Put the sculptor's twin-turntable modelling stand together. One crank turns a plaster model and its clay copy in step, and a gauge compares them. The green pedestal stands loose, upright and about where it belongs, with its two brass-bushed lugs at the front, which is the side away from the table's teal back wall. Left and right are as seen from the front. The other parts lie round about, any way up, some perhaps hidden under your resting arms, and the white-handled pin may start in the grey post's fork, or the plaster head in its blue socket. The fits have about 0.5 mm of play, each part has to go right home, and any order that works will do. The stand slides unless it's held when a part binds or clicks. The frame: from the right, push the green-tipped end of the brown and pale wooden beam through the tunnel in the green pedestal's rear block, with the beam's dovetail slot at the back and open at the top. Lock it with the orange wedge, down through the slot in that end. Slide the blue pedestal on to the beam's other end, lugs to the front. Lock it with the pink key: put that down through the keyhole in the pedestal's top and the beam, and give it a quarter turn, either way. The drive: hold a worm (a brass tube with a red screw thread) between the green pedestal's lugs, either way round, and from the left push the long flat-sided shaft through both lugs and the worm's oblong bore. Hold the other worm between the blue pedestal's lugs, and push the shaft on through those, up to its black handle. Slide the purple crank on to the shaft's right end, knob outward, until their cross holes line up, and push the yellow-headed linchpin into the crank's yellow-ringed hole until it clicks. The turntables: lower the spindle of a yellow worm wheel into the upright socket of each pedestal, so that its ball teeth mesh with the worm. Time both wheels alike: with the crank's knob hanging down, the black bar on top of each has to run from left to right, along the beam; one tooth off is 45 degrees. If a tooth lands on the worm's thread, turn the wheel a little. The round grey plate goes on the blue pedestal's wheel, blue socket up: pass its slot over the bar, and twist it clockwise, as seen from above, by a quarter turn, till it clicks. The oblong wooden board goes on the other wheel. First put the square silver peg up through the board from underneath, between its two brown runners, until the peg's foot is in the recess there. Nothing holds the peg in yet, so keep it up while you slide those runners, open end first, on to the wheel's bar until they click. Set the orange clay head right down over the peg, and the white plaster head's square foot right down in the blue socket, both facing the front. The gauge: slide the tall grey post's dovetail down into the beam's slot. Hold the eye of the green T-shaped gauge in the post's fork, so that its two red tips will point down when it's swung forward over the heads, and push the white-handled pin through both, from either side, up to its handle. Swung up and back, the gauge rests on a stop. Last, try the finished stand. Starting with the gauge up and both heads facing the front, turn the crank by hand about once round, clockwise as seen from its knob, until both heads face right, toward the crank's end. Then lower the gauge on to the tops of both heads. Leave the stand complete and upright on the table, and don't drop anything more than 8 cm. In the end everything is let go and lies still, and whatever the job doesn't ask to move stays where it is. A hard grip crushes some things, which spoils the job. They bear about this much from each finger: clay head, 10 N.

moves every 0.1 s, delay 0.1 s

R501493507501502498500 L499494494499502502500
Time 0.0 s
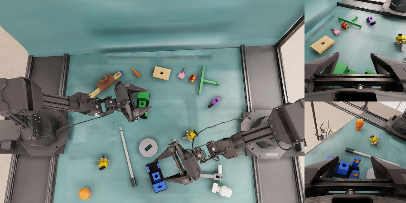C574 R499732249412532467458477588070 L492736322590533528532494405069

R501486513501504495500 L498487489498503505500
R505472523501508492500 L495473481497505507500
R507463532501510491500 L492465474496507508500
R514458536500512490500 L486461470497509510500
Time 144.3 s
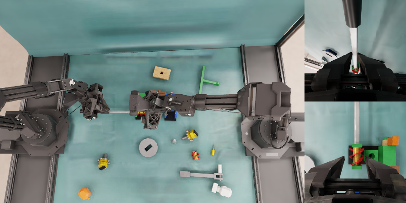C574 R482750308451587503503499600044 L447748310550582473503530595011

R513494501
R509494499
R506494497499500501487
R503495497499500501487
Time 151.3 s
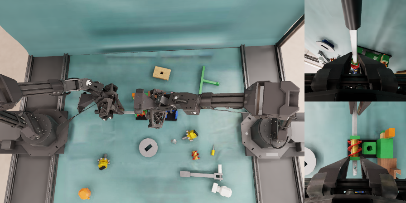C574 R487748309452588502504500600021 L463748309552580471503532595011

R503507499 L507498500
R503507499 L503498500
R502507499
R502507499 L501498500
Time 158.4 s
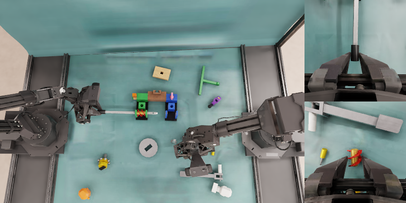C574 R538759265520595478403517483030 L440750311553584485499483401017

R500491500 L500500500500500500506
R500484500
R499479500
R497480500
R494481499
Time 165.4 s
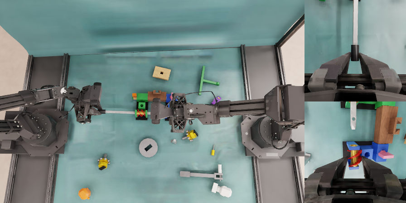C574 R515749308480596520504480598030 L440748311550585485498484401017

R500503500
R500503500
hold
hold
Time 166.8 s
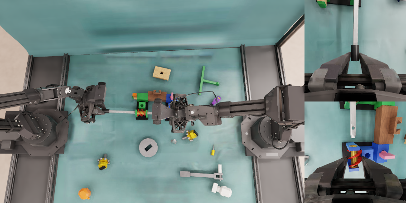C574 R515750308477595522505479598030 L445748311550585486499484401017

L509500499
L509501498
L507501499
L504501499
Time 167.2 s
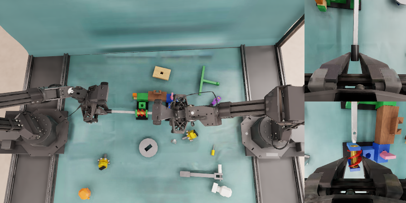C574 R515750308478595522505479598030 L447748311550585486499484401017

L502501499
hold
L501501499
L501501499
hold
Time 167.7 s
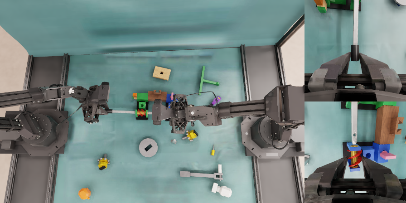C574 R515750308478595522505479598030 L448748311550585486499484401017

hold
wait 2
L503500499
L505500499500501500500
L508501500
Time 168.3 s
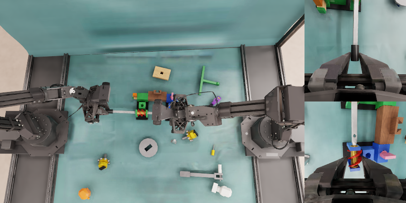C574 R515750308478595522505479598030 L449748311550585485499484401017

L508500500
L509499500499500499500
L509499500498500499500
R499500500500499500490 L508499501
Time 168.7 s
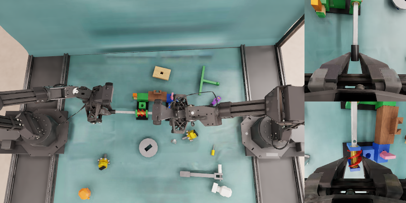C574 R515750308478595522505479598030 L451749311550585484498483401017

R498501499500498500490 L507499501498500499500
R498501499 L507498501504500499500
R498501499 L507498501510500499500
R498502499 L508497501506500499500
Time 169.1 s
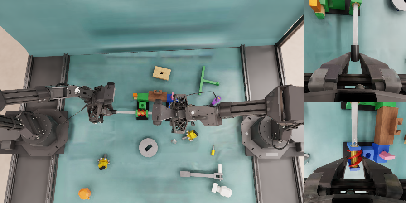C574 R515749308478595522504478598030 L452749311549586485498484401017

R497502499 L508497500498500499500
R496501499 L506497500496500499500
R496501499 L506497501
R496501499 L505497501
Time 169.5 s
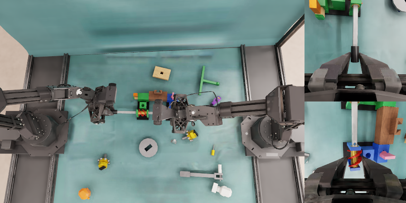C574 R515749308478595522504478598030 L453749311549586485498484401017

R496501499 L505497501
R496501499 L505496502
R496501499 L505496502
R496501499 L504496501
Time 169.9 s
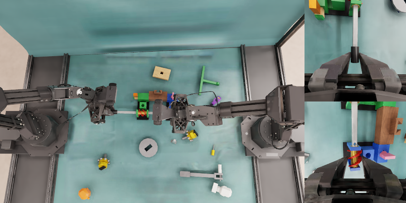C574 R515749308478595522504478598030 L454749310549586484498483401016

R496501499 L504496502
R496501499 L504496502
R496501499 L504496502
R496501499 L504496502
R496501499 L504496502
R496501499 L504497501
R496501499 L504497501
R496501499 L504497502
R496501499 L504497502
R497500499 L502498501
R498499500 L500500501500500500500
hold
R498499500 L499501501499500500500
R498499499 L500500501498500500500
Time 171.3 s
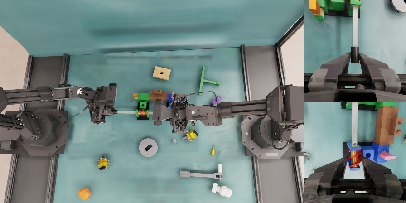C574 R516749308478595522504478598030 L454749310549586484498483401016

R498499499
R497499499 L500500501498499500500
R497499500 L501500501498500500500
R498499499 L501501501497500500500
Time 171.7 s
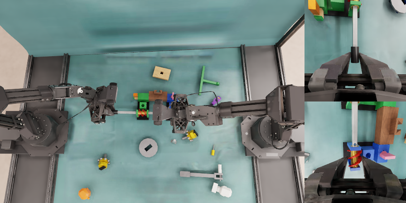C574 R516749308478595522504478598030 L454749310549586482498481402016

R498499499
R498499499
L501500501
L501500501502499500500
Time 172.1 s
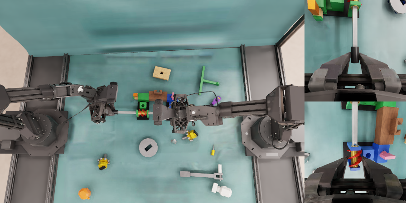C574 R515749308478595522504478598030 L454749310549585480497479402016

L502500501
L502500501504499500500
R498500500 L502500501504499500500
R498500500 L502500500504499500500
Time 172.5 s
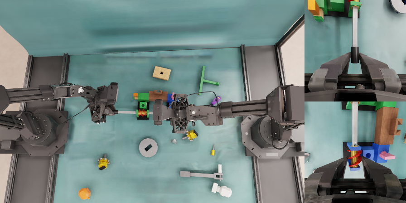C574 R516749308478595522504479598030 L455750311548586483497482402016

R498500500 L502500500504499500500
R497500500 L501499499504499499500
R497500500 L501499499504500499500
R497500500 L503499498502500499500
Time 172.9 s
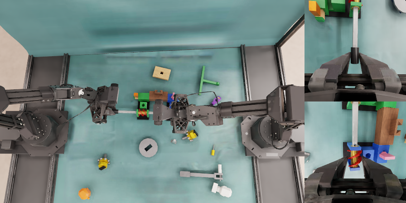C574 R516749308478595522504479598030 L455750311548587487497486401016

R497500500 L504499499500499499500
R497500500 L506499499498499500500
R497500500 L508499498496500500500
L506499498496500500500
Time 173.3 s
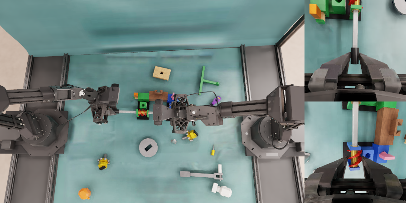C574 R515749308477595521504479598030 L457749311549586487498486401016

L501500498
hold
L498501500
L498501501
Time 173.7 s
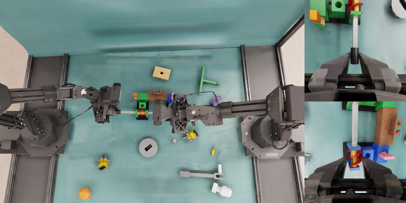C574 R515749308477595521504479598030 L458749310549586484498483401016

L498501501
hold
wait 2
R500500500
R500500500500500500516
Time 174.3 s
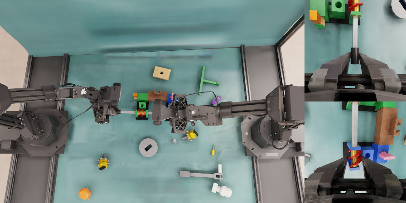C574 R515749308477595522504479598030 L458749310549586484498483401016

R500500500500500500516
R500501500500500500512
hold
R501501500
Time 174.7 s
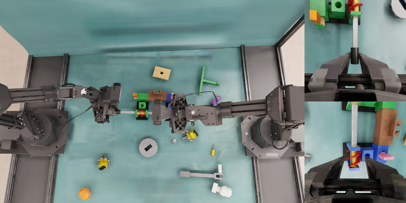C574 R514749308476595522503478598044 L458749310549586484498483401016

R501501500
R501501500
R501501500
R501501500
R504501499496501500500
R507500499493501500500
R510498500491502500500
R511496502491503501500
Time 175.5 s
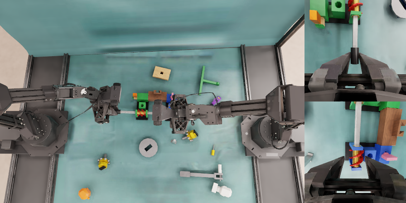C574 R515749307477596517502483599044 L458749310549586484498483401016

R511495501491503501500
R511495500491503501500
R508495500493503501500
R508495500493503501500
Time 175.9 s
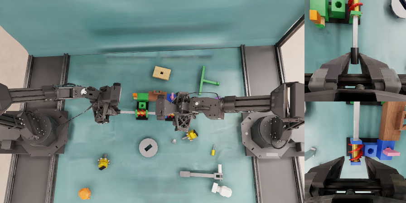C574 R518749307476597507504494600044 L458749310549586484498483401016

R508495500493502501500
R507496501495502501487
R505497502498502500487
R503497501499501500492
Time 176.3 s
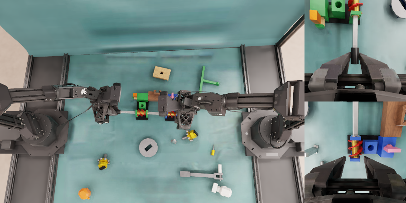C574 R519748307476597502505499600036 L458749310549586484498483401016

R503498500
R502498500
R502497501
R502498501
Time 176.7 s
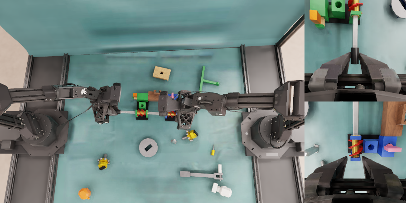C574 R520748307476597501505500600031 L458749310549586484498483401016

R502499501
hold
R501500500500500500469
R500500500500500500469
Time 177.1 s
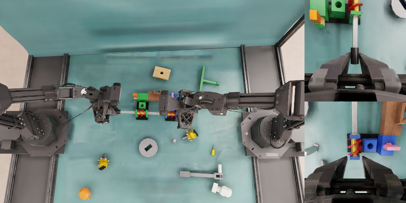C574 R520748307476597501506500600026 L458749310549586484498483401016

R500500500500500500481
R500500500500500500481
R500500500500500500481
R502502499
R504504499500500498490
R504505499
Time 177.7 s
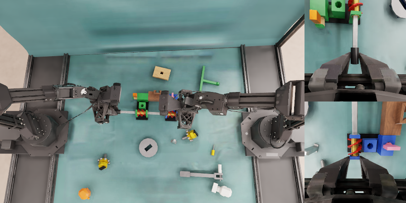C574 R520748307476597501506500600021 L458749310549586484498483401016

R504505499
R504504499
R504504499
R504504499
R504504499
R503504499
R503504499
R503504499
R503504500
R503504500
R503504500
R502503500
R502503499
R502504499
R503504500
R503504500
R503504500 L503500500
R502503499 L506500500500501501500
R502503499 L509500500
R502503500 L512499501
R502503500 L514498499
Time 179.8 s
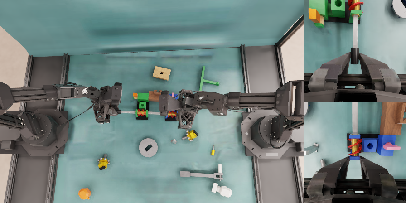C574 R521748307477597502506500600021 L458750311547587484498483402016

R501503500 L515498499
R500504499 L518497499
R499504499 L520496499
R498504499 L524496498
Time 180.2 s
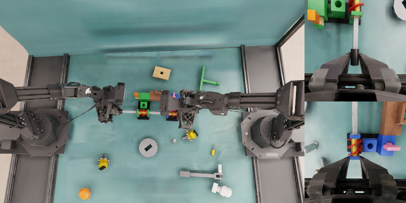C574 R522748307478597502506500600021 L461750311546587483498482402016

R498504499 L527495498
R498504499 L521495498
R498504499 L519495499
R498504499 L521494498
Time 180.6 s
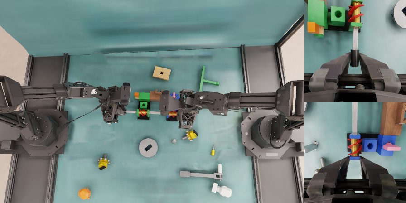C574 R522748307478597502506500600021 L466751311546587483498482402015

R498504499 L521494498501501497500
R498504499 L517494498501501497500
R498504499 L515494498
R498504499 L515494498
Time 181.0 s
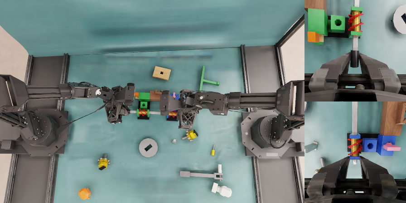C574 R522748307478597502506500600021 L470751310547587483498482402015

R498504499 L516494498
R498504499 L515494498
R498504499 L513494498
R498504499 L510494498
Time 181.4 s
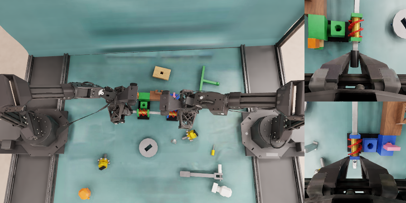C574 R522748307478597502506500600021 L473751310547587483498482402015

R498504499 L508494498
R498504499 L508494498
R498504499 L508494499
R498504499 L507494498
R498504499 L506495498
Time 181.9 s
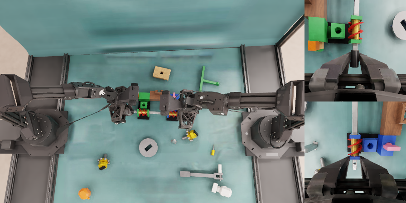C574 R522748307478597502506500600021 L473750310547587484498482402015

R498504499 L505496498
R498504499 L504497499
R498504499 L504497499
R498504499 L503497499
